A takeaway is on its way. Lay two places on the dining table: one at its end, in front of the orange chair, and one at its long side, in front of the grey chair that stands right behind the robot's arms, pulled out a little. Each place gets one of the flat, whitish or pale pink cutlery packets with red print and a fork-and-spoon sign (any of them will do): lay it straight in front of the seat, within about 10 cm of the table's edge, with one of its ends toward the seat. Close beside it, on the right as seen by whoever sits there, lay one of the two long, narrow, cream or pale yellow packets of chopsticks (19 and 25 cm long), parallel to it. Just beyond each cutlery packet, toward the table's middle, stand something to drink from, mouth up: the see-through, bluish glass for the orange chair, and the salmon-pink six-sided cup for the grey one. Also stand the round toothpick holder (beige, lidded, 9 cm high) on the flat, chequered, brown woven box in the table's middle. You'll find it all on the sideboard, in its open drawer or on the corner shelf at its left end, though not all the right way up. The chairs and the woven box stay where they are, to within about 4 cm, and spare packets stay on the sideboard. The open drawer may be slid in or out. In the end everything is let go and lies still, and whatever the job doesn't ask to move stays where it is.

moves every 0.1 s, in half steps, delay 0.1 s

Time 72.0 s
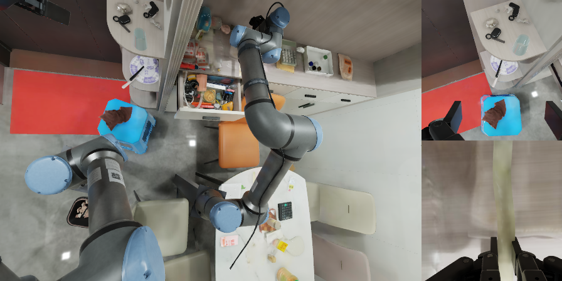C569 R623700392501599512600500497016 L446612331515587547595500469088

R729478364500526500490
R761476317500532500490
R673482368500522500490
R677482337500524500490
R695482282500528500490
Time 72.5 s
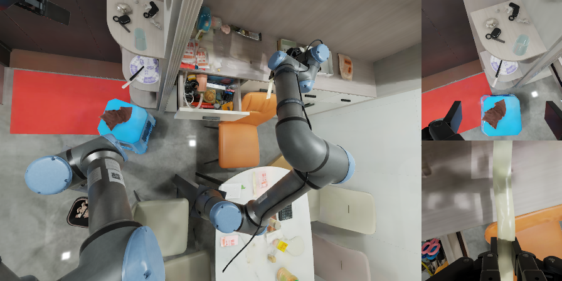C569 R668695362503599511597500478016 L446612331515587547595500469088

R676484303500526500490
R656484278500528500490
R651488224500534500490
R631490248500530500490
R596490244502530499490
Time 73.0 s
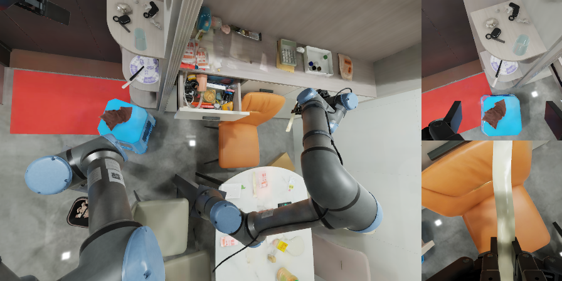C569 R704692314505599509591500458016 L446612331515587547595500469088

R576496200503534501490
R564498230501530502490
R526500241500528500490
R495506216500532500490
R493506245500530500490
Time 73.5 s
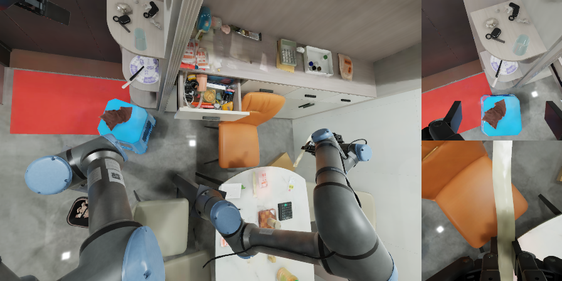C569 R720691259507599509579500439016 L446612331515587547595500469088

R466506273502528499490
R438512269500530500490
R441512293500526500490
R431510327500524500490
R415516336500524500490
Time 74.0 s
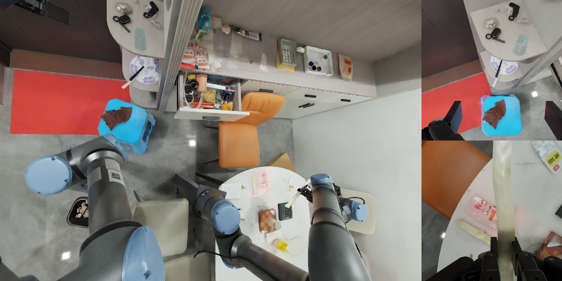C569 R710693196509599507561500420016 L446612331515587547595500469088

R383520297500532500490
R396518350502524499490
R417514393502518499490
R449510439500510500490
R477504474
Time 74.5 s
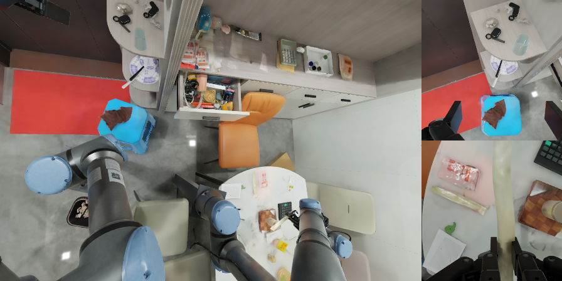C569 R689697163510599506545501411016 L446612331515587547595500469088

R496502493
hold
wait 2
R501510486500504500490
R505532450500508500490
R505566399500516500490
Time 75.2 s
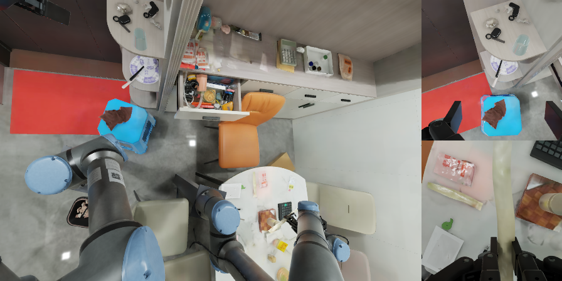C569 R687698159510599505543500410016 L446612331515587547595500469088

R495602349500524500490
R474630310500532500490
R445650288500534500490
R408662282500536500490
R377666296500536500490
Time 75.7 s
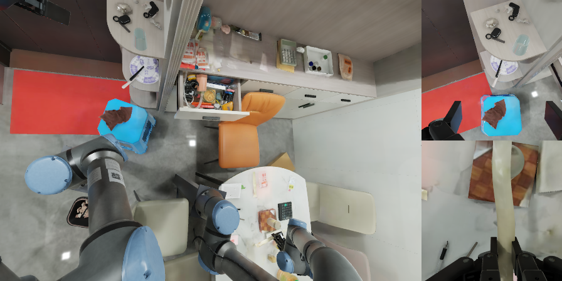C569 R681724121511599503523500403016 L446612331515587547595500469088

R357658325500534500490
R358640361502530499490
R377610401502522499490
R418570442500514500490
R462530476500506500490
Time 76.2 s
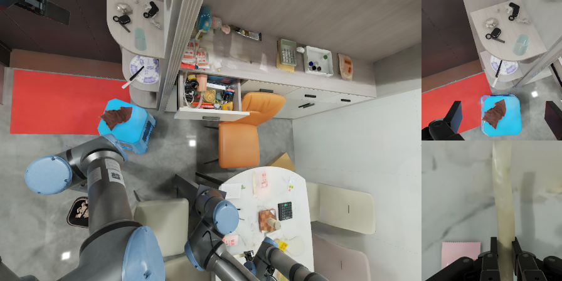C569 R652755088512599500500500400016 L446612331515587547595500469088

R490508495
hold
hold
hold
R500512500
R500524500
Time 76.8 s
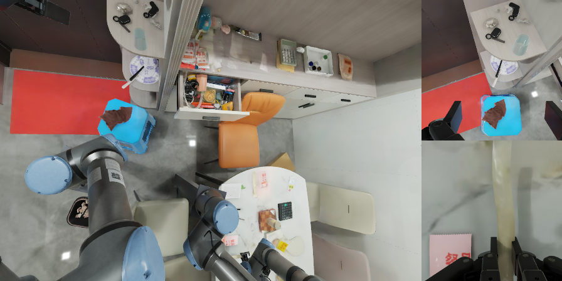C569 R649758086512599500498500400016 L446612331515587547595500469088

R502534499
R502534499
R502534499
R500532500
R500526500
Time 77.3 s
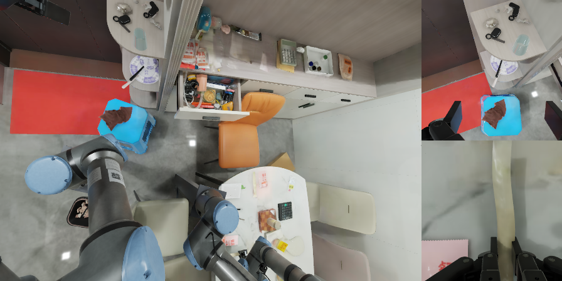C569 R649765086512599500498500400016 L446612331515587547595500469088

R500518500
R502512499
R502510499
R502508499
R500504500
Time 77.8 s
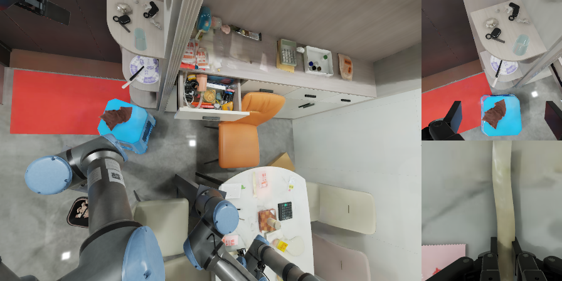C569 R649768086512599500498500400016 L446612331515587547595500469088

hold
R500500500500500500519
R500500500500500500519
R500500500500500500519
R500500500500500500512
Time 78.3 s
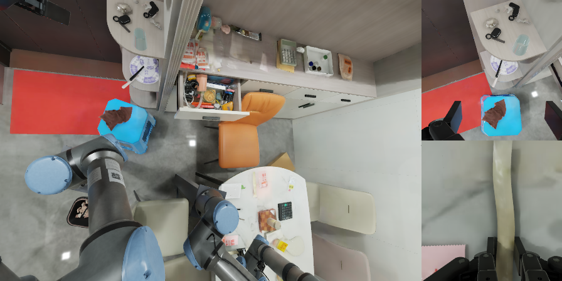C569 R649769086512599500498500400028 L446612331515587547595500469088

R500490500
R500480500
R502470499500500500540
R502466499499500498540
R502464499499500498540
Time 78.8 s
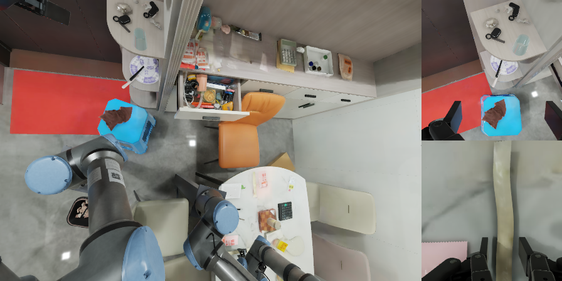C569 R649766086512599500498500400040 L446612331515587547595500469088

R500464500500500500540
R502466499500500500529
R500466500500500500518
R502464499500500500506
R502464499
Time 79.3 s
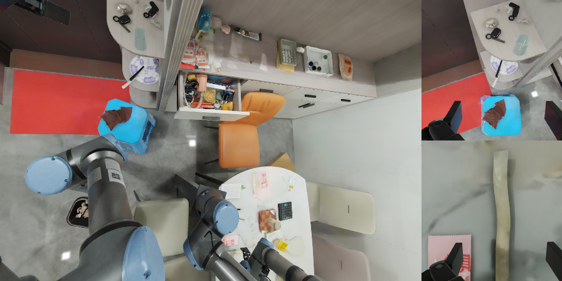C569 R649759086512599500498500400087 L446612331515587547595500469088

R502474499
R500488500
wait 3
L503502501
L509508504499506498500
L521518508499514494500
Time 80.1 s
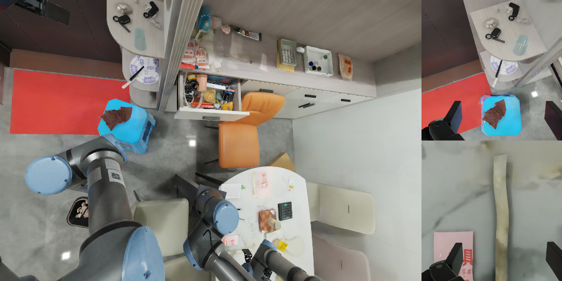C569 R649754086512599500498501400087 L446612331516587547595500469088

L536528513497522488500
L549538515498528485500
L560544518498532480500
L571546518500538477500
L579546518501540471500
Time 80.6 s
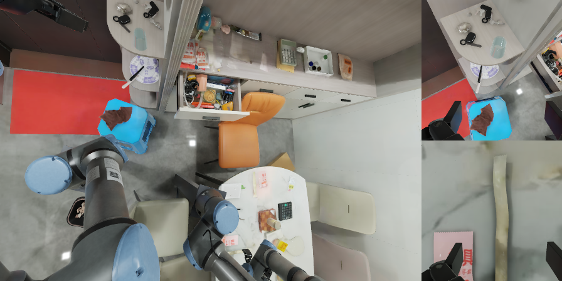C569 R649754086512599500498500400087 L456619334533585541587490451088

L586546516505544469500
L591546515507544465500
L595540515511544461500
L594534516514540457500
L594528516519536454500
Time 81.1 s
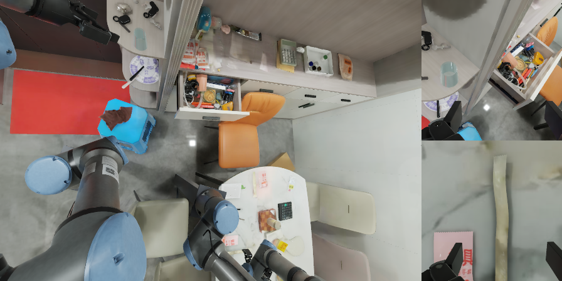C569 R649754086512599500498501400087 L474628337563572529563475427088

L587522517520530453500
L582516520524524451500
L574512526526518450500
L562512530527510449500
L549512536528500450500
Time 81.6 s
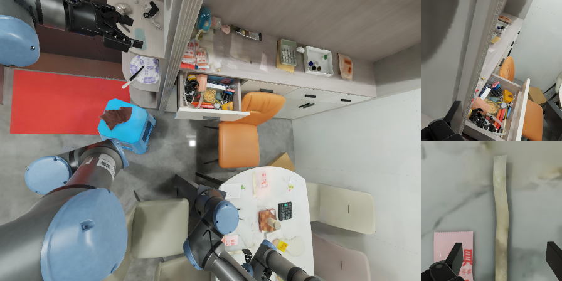C569 R649754086512599500498501400087 L495633342592534521531471410088

L538516540528492453500
L528520546528482457500
L515530552525476464500
L501540553524468469500
L491550555519464477500
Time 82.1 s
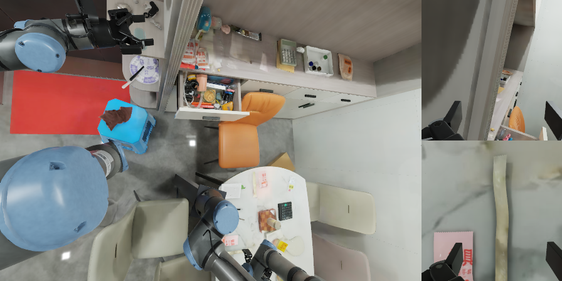C569 R649754086512599500498501400087 L502636351595498532531480407088

L483560553515458482500
L476572549512456488500
L471582541509454495500
L465590535504456502500
L463594527501456509500
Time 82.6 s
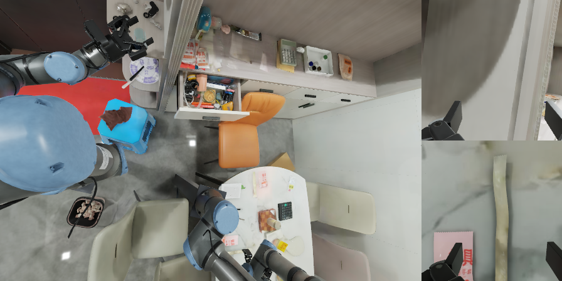C569 R649754086512599500498501400087 L497653364576481562560486421088

L461596521498458513500
L462596511497462514500
L463594504493466516500
L464588498492470519500
L468580494492474519500
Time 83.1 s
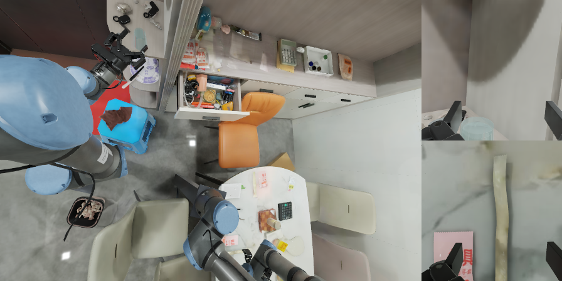C569 R649754086512599500498501400087 L488674367555490583582492444088

L473568493493478516500
L478556490494484513500
L484540493495488510500
L491526493497494507500
L496512498
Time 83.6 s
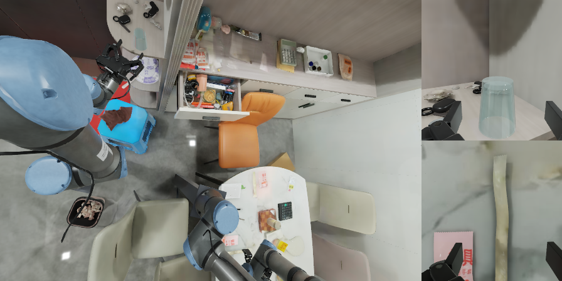C569 R649754086512599500498501400087 L483687366543499590590499457088

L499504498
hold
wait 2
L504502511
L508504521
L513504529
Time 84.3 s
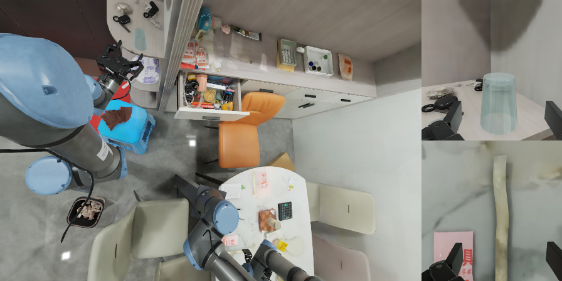C569 R649754086512599500498501400087 L483688366543500590590500457088

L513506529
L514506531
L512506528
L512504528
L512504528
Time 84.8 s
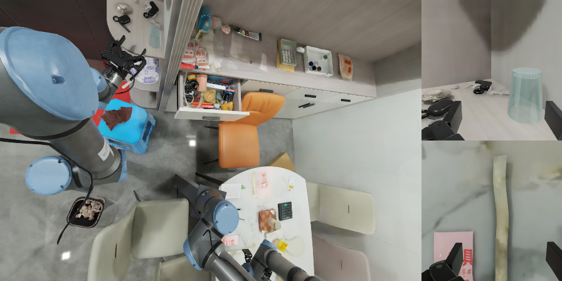C569 R649754086512599500498501400087 L486689373543500590590500457088

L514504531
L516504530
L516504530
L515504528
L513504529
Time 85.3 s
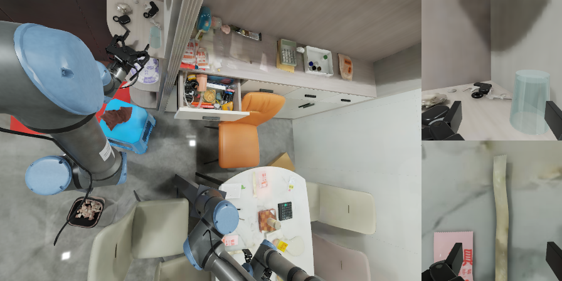C569 R649754086512599500498501400087 L489689380543500590590500457088

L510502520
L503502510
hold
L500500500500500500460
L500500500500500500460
